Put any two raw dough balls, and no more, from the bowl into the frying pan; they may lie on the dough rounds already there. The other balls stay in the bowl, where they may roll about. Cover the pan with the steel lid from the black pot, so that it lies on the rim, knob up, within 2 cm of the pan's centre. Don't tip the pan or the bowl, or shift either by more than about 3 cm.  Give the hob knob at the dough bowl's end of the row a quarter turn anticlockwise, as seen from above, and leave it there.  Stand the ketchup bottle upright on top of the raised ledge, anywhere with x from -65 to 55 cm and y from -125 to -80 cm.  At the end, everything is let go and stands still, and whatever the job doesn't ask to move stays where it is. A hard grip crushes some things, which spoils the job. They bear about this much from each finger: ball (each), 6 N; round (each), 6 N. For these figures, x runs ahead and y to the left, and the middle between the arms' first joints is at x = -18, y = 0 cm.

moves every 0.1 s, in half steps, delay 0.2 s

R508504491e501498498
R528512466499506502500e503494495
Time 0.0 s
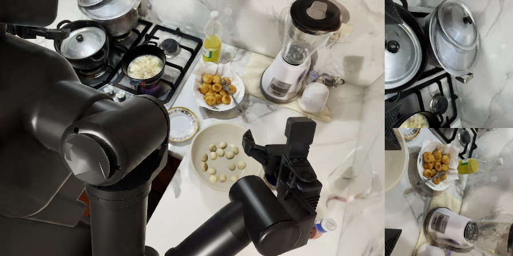C564 R550655327501558581600500499103e475635238 L386656432551558564577502437103e350647317

R553520429496512502500e506490487
R573526392493514503500e510484482
R585526364495518504500e513480477
R588518345496524502500e511478476
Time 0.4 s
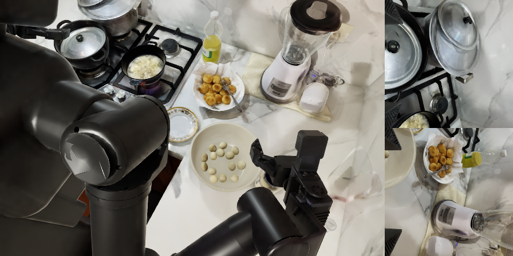C564 R559658315505560580600501493103e476633236 L386656432551558564577502437103e350647317

R583510332497526501500e511478476
R571498331501524498500e511476476
R557490341502522497500e510478478
R541486361502520497500e510480482
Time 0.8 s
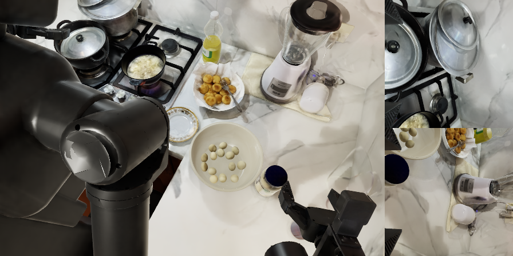C564 R574660287515560578598502480103e478630232 L386656432551558564577502437103e350647317

R529486394501516498500e506484487
R515490435501510498500e504490491
R507494476e501496496
R500500493
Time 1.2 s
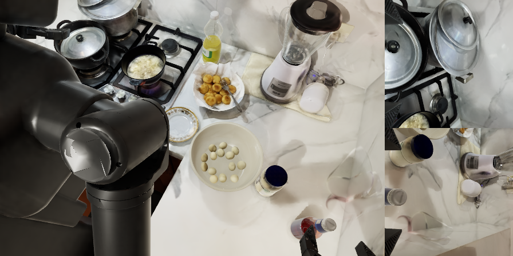C564 R582658261527559577594500467103e480626229 L386656432551558564577502437103e350647317

hold
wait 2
R502510501500500500494
R503522502498500499494
R505528506500500500489
